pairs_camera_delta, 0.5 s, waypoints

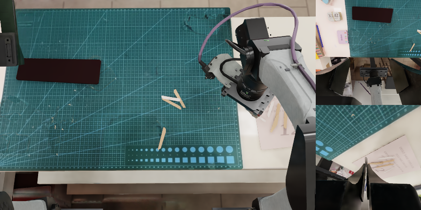R 225 16 833, 1 34 94, 60 -75 27, 3. L -281 -81 608, 1 -13 99, 100 -3 -2, 87. Camera 850, -1 -33 -94

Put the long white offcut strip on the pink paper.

R: position x=+84 y=-14 z=+15 rotation rx=+0.5 ry=+3.4 rz=+10.1 grip=-3 | L: position x=+0 y=+0 z=+0
